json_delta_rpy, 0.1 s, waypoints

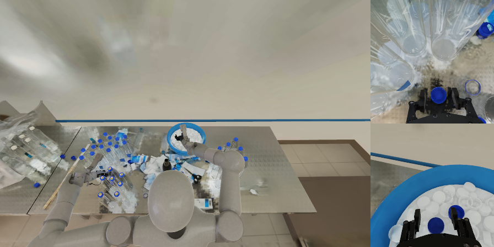R 703 -9 106, 84 31 -44, 35 -94 0, 51. L 406 535 36, 56 -14 -82, -24 -97 1, 46. Camera -119 -23 1115, 69 -3 -72, -2 -100 2

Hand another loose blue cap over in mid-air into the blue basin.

{"right": {"position": {"x": -0.3, "y": -0.9, "z": -0.8}, "rotation": {"roll": -0.3, "pitch": 0.3, "yaw": -0.4}}, "left": {"position": {"x": -0.3, "y": 0.5, "z": -8.9}, "rotation": {"roll": 0.1, "pitch": -0.1, "yaw": 0.2}, "grip": 0.65}}
